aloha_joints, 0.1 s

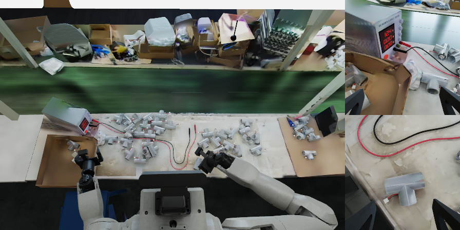R joints -7 -68 41 128 -47 -54 6, 375 -193 102, 24 36 -90, 81 -58 -1, 68. L joints -29 7 24 -125 18 31 3, 434 445 164, 91 20 -35, 22 -98 2, 89. Camera 29 20 1322, 48 -3 -88, -2 -100 2
[-0.503, 0.129, 0.424, -2.182, 0.307, 0.537, 0.056, 0.99, -0.127, -1.193, 0.724, 2.234, -0.821, -0.947, 0.098, 0.75]

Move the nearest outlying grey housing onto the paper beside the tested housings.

[-0.492, 0.138, 0.453, -2.185, 0.320, 0.569, 0.056, 0.99, -0.458, -1.250, 1.056, 2.195, -0.730, -0.951, 0.252, 0.76]
